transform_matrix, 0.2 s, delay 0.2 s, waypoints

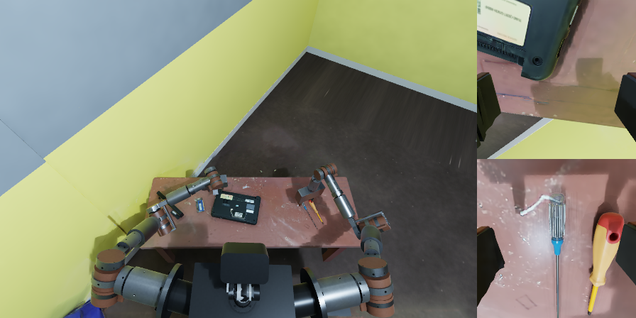R 508 -362 59, -1 0 -100, 41 -91 0, 72. L 562 153 80, 20 -1 -98, -18 98 -4, 71. Camera -129 12 1384, 57 1 -82, 3 -100 1
right matrix: 0.914 0.406 -0.011 0.508 0.406 -0.914 -0.002 -0.362 -0.011 -0.002 -1.000 0.059; gripper: 0.072
left matrix: -0.964 -0.179 0.199 0.562 -0.184 0.983 -0.006 0.153 -0.195 -0.042 -0.980 0.080; gripper: 0.071

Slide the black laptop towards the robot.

right matrix: 0.915 0.403 -0.006 0.507 0.403 -0.915 -0.013 -0.362 -0.011 0.009 -1.000 0.060
left matrix: -0.900 0.177 0.397 0.560 0.162 0.984 -0.070 0.014 -0.404 0.001 -0.915 0.074; gripper: 0.072
